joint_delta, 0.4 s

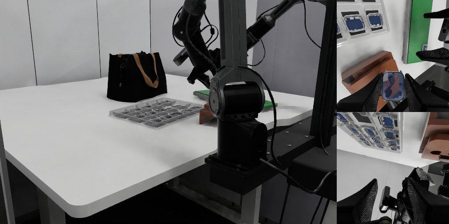R joints 15 108 -61 82 55 38, 344 -34 157, 12 87 -47, -97 0 -24, 50. L joints -28 100 -61 -49 42 14, 286 25 132, 4 -63 -78, -15 -77 62, 36. Camera -343 810 302, 70 -66 -27, -68 -73 0

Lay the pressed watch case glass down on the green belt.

R502504494497499503501 L589556475337595266495
